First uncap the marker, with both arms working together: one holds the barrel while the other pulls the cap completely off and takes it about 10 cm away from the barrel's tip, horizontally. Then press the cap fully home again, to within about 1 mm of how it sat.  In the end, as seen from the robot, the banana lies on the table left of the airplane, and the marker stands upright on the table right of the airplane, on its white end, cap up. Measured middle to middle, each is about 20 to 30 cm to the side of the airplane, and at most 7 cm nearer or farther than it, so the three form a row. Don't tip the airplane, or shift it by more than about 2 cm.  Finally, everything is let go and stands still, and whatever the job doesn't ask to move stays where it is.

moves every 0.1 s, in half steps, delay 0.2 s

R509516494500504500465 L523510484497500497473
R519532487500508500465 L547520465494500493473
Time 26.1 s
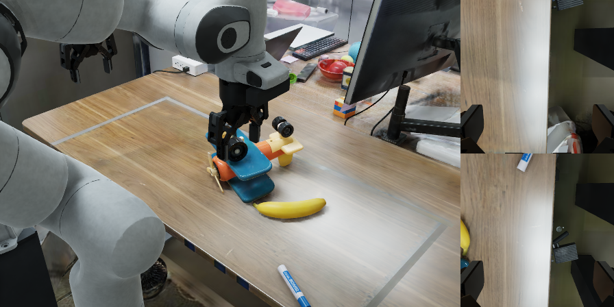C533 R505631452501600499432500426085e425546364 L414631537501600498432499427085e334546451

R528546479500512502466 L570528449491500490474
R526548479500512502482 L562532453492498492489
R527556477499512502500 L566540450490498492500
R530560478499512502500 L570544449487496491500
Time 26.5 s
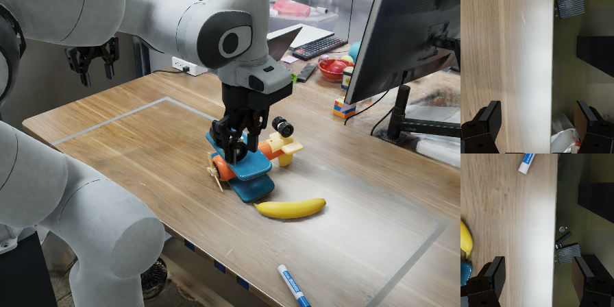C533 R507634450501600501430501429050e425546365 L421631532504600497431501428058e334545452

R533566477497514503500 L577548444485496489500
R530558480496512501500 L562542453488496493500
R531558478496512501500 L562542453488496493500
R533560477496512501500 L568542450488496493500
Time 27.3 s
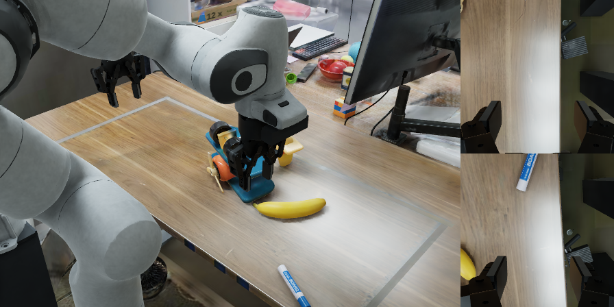C533 R514646445501600503423502436050e428543370 L440639518514598488430501429058e338542459

R534566473497514503500 L575546444487494491500
R529558476494512501500 L560540452488496493500
R529560474494512501500 L562542451488496495500
R531562476494514501500 L566542450488496493500
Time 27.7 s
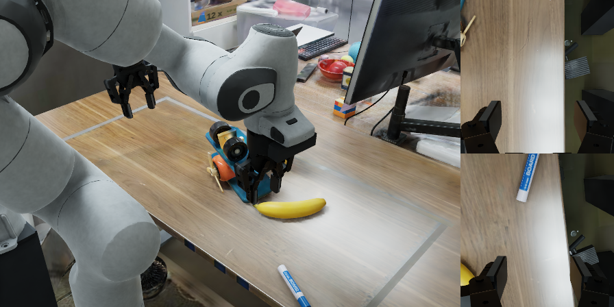C533 R518653442500600503419502441050e432542373 L449643511519597484430501429058e342541463

R532566473496514501500 L577542446487496491500
R527558475496512501500 L565536455488496493500
R528560472497512503500 L567538454488498495500
R528562472497512503500 L573538453488498493500
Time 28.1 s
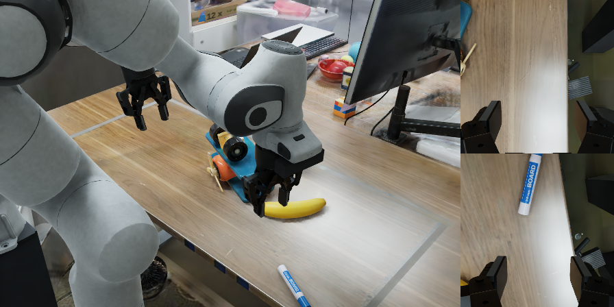C533 R522659440500600504416502445050e436540377 L458647504524595479431502428058e347539467

R532566471496514501500 L584538448487498491500
R527558475494512501500 L569534456490500492500
R527562475495512503500 L571538455488500493500
R527562475495512503500 L575538454488500493500
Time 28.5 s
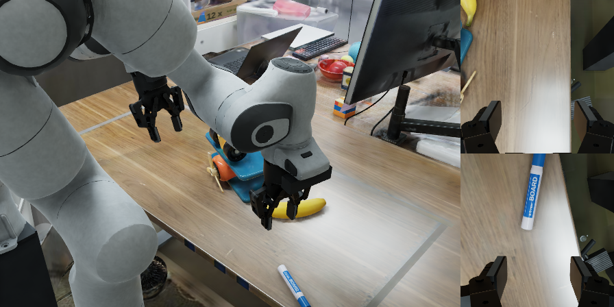C533 R526665437500600504413502450050e442539381 L467651497528593476432501427058e354538471

R531564474497514503500 L580540451487500491500
R527558477497512503500 L570538460490500492500
R526554479497512503500 L565536463492502494500
R522548482497510503500 L558534469492500494500
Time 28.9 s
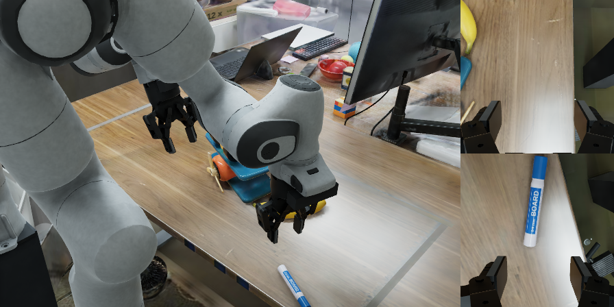C533 R529671434500600504411502454050e448538385 L476655491532590471432501427058e361538474

R523542484499510502500 L553528472492500494500
R521538486499510502500 L547526474493500496500
R520534489499508502500 L540524478495500495500
R517532494499508502500 L536522481495500495500
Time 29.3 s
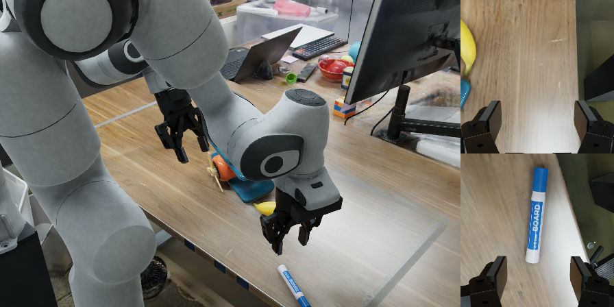C533 R531676432500600503410502457050e452538388 L482657487534588468431500427058e368538476

R515530494499506504500 L531520484
R515528494499506504500 L529520484
R515528494499506504500 L529520484
R515528494499506502500 L529520484497500497500
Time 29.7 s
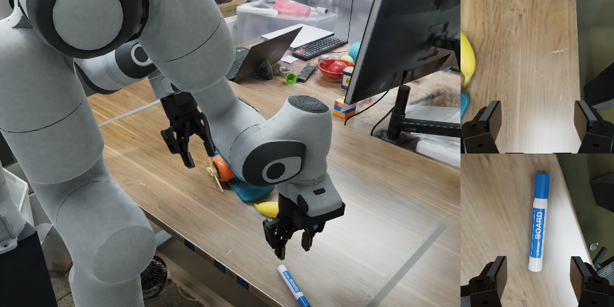C533 R532678431500600503409501459050e455538389 L485659484535587467431500427058e372539477

R513526495 L526518487
R511524495 L520518491
R509520496 L515516494
R510518498 L513514495
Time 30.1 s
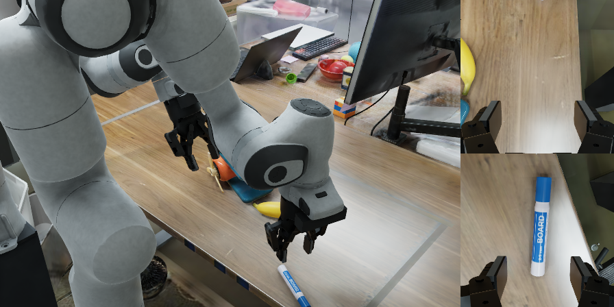C533 R533679431500600503408501460050e456538390 L487659483536587466431500428058e373539477

R510516498 L513512495
R510516498 L513512495
R507518496 L513512495
R507518496 L511512495
R507518496 L511512495
R507518496 L509512496
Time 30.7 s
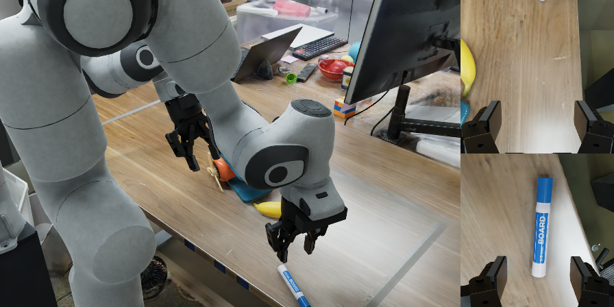C533 R534679431500600503408502460050e457538391 L488660483536587466431500427058e374539477

R507518496 L510510498
R507518496 L510510498
R507516496 L508508498
R506512499 L506506499
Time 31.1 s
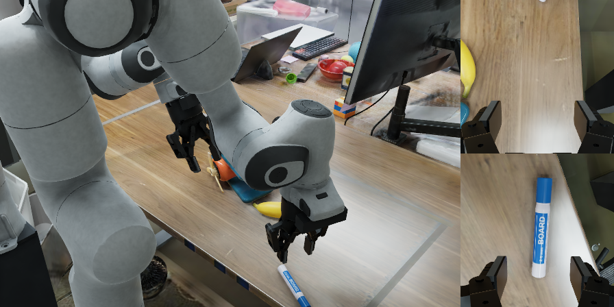C533 R534680430500600503408501461050e458538391 L488660483536587466431500427058e375540477

R504506499 L506504499
L506504499
L503504497
R499496502 L503504497
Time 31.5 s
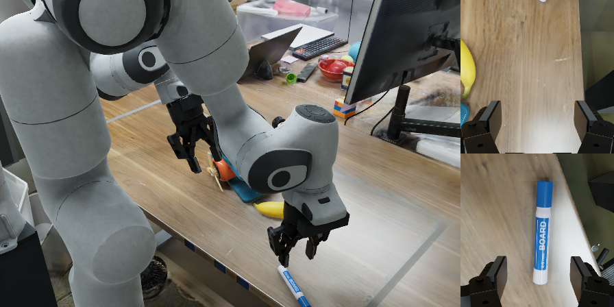C533 R535682430499600502408500462050e460539393 L488661483536587466431500427058e375540478

R498496500 L503506497
R498496500 L504506499
R498496500 L504506499
R498496500 L504504499
R498496500 L504504499
R498496500 L504504499
R498496500 L504504499
R502512485516500506500 L504504499
R507526469530502511500 L504504499
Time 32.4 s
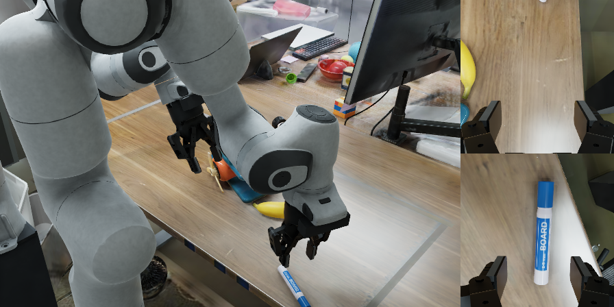C533 R535682430499600502408500462050e461539393 L488661483536587466431500427058e375540478

R511542454539502515500 L504504499
R513554445539504515500
R508546465524502513500
R509542477520500514500
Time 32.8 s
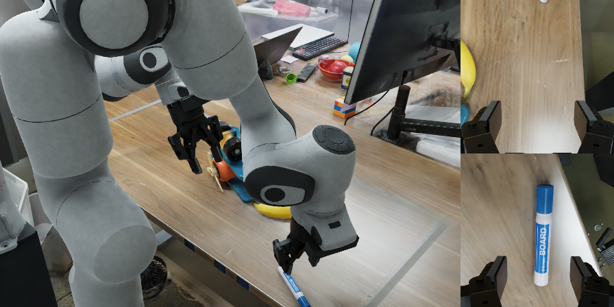C533 R536685424494597523407503464050e464539393 L489661483536587466431500427058e376540478

R508538490522500515500
R508534490524498515500
R507528488517498512500
R508526490513498511500
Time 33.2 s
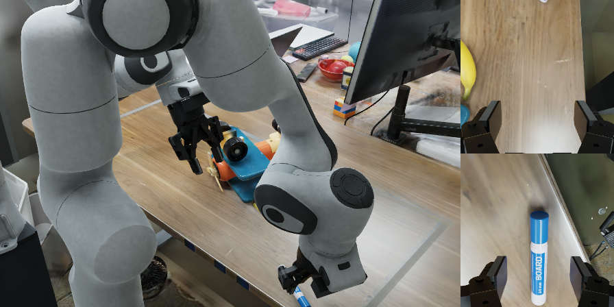C533 R537691419490593534406503465050e471541396 L489661483536587466431500427058e376540478

R504524499511500510500
R501524504510498508500
R499524502508498508500
R499524502508498508500
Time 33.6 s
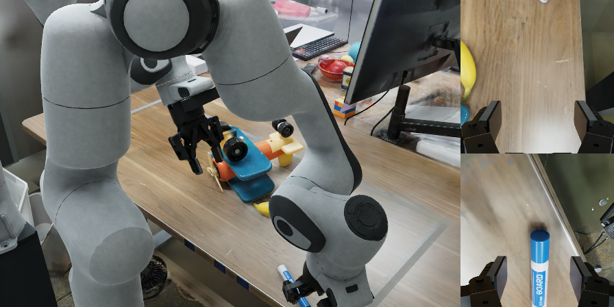C533 R538694417488591539406502466050e477543398 L489661482536587466431500427058e376540478

R500522502508500508500
R500520502508500508500
R499516504506498507500
R498510509505498505500
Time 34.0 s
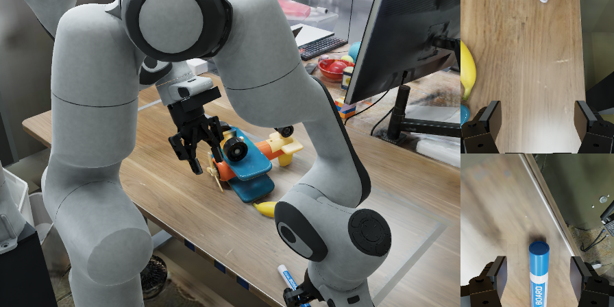C533 R539697416487590542406502466050e481545400 L489661482536587466431500427058e376540478

R497506511505498505500
R497502513505498505500
R497502513503498505500
R497502511503498505500
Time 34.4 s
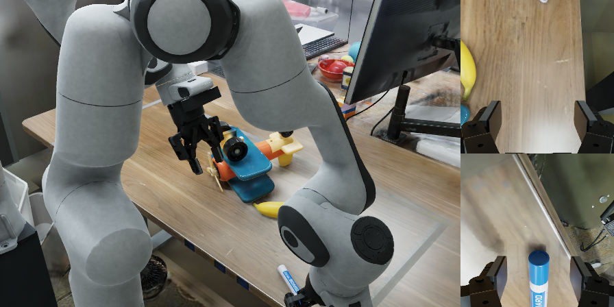C533 R539698415486590542406502466050e483546401 L489661482536587466431500427058e376540478

R497502511503498505500
R495502512503498505500
R495502512503498505500
R495502512503498505500
R495502512503498505500
R495502512503498505500
R496502509
R497504505
R499502502
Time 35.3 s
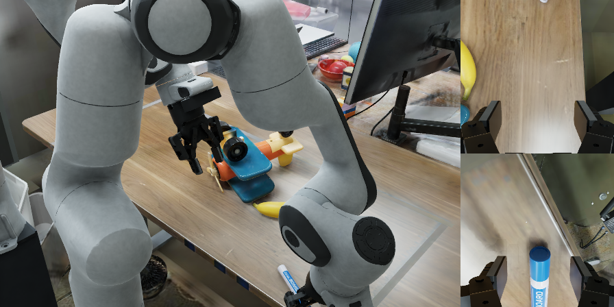C533 R538698416485589543406501465050e483546401 L489661482536587466431500427058e376540478

hold
hold
hold
hold
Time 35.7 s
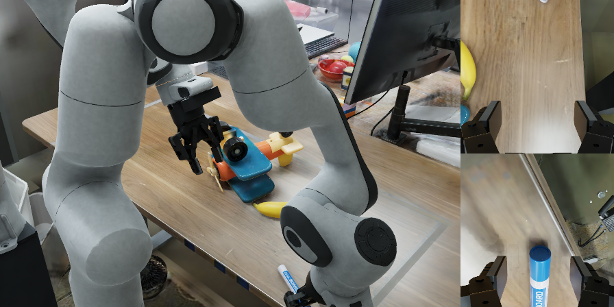C533 R538698417484589543406500465050e484546401 L489661482536587466431500427058e376540478

R500500498500502500490
R500500498500502500490
R500500498500502500460
R498500499500500500460
R498500500500500500461
R498500500500500500476
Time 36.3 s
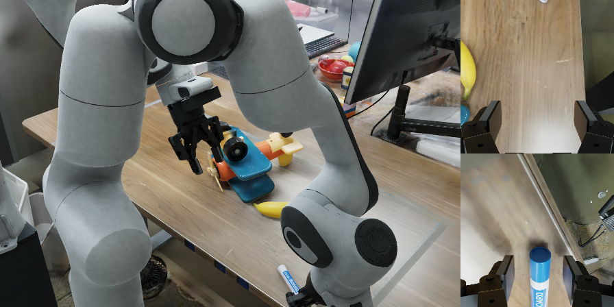C533 R539698416484589544406500465024e484546401 L489661482536587466431500427058e376540478

R498500500500500500484
R498500500500500500484
R498500500500500500484
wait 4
R490456509
R483414515
R469404539500492500490
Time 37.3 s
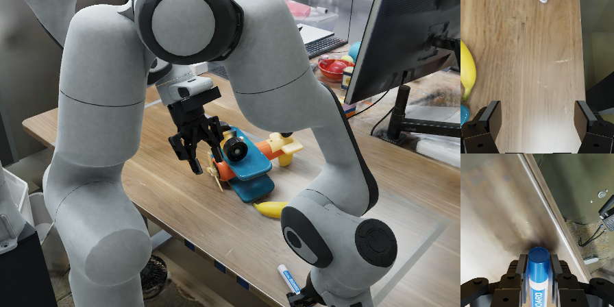C533 R538698416484589543406500465017e482546400 L489661482536587466431500427058e376540478

R454402563503488497490
R438416580505484497490
R441444562503486497490
R439456563501486498490
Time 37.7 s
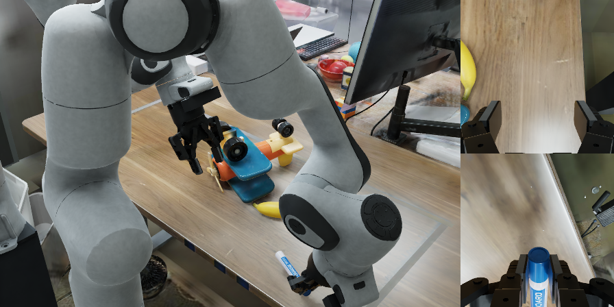C533 R536688423481589542408499460017e475542397 L489661482536587466431500427058e376540478

R439462563500484498490
R437462569500482498490
R450466554500486498490
R448462556499486496490
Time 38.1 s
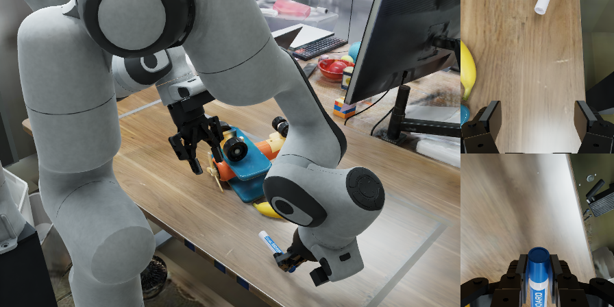C533 R529684432477588541412499452017e468540395 L489661482536587466431500427058e376540478

R445460559499484496490
R439456569499482496490
R449462552499486496490
R448462554500486498490
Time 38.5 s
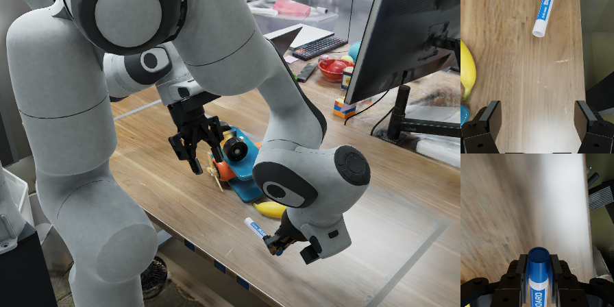C533 R524681442474588539416499445017e464539395 L489661482536587466431500427058e376540478

R444462555501484498490
R438458565501482498490
R451464550499486496490
R449462552499486496490
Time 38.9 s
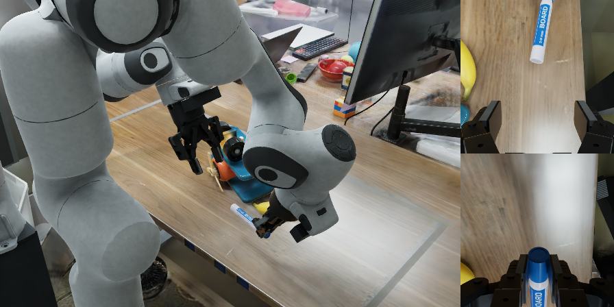C533 R517678451470588537421499438017e461539395 L489661482536587466431500427058e376540478

R448460556499484496490
R444456566501482498490
R457460550501486498490
R457444552501488496490
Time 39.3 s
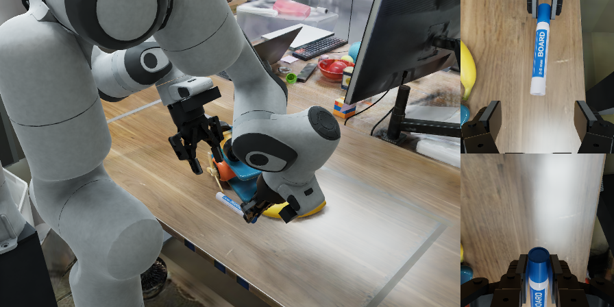C533 R510675461467588534427499432017e458539395 L489661482537587466431500427058e376540478

R454426555499490496490
R450406554499494496490
R449390550
R464412528
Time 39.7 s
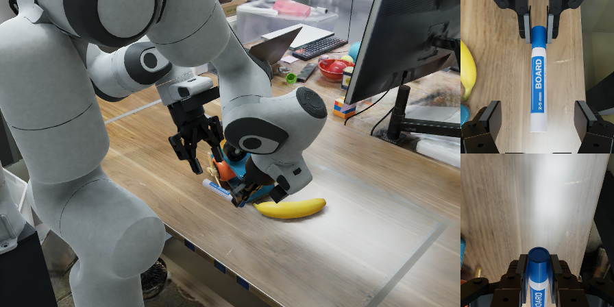C533 R504669469465588531431498428017e455538393 L489661482537587466431500427058e376540478

R477438508
R488466493
R491484488
R491490488
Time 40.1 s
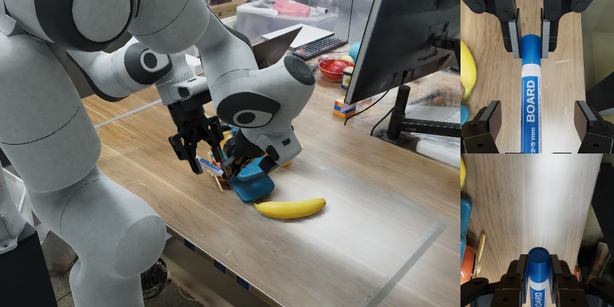C533 R501660475465588532431500427017e449538388 L489661482537587466431500427058e376540478

R491490488
R493490487
R493490487
R493490487
R493490487
R493490487
R491490488
R490490492
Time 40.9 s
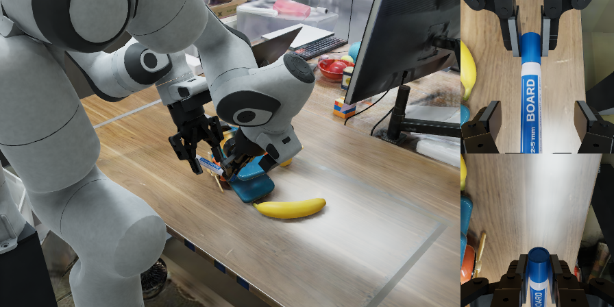C533 R501660474466589531431499427017e449538388 L489661482537587466431500427058e376540478

R490492494
R493494496
R495496497
R497496497
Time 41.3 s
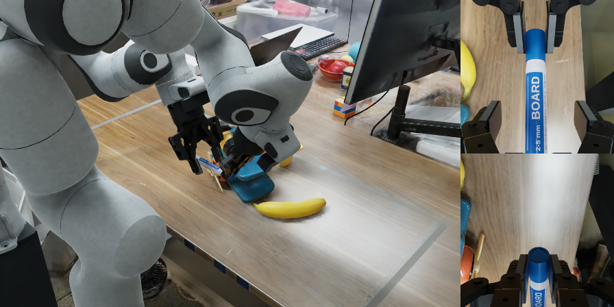C533 R500659473466589531431500428017e448538386 L489661482536587466431500427058e376540478

R498496499
hold
hold
hold
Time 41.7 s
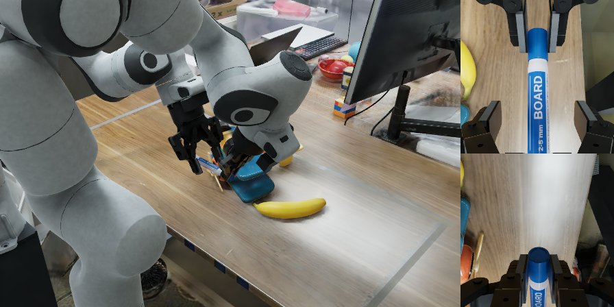C533 R500658473467589532431500428017e447538385 L489661482537587466431500427058e376540478

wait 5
L498500499500498500490
L497500497500498500490
L497500497500498500480
L500500498500498500489
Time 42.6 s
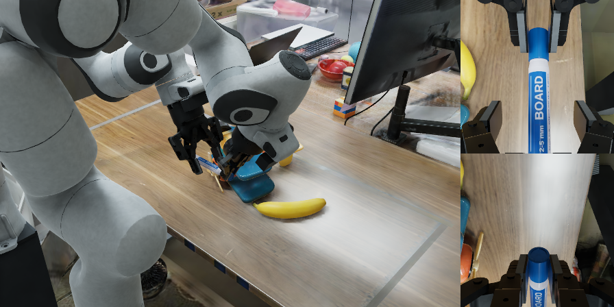C533 R500658473467589532431500428017e447538385 L489661482537586466431500427048e376540478

L500500500500498500489
hold
hold
hold
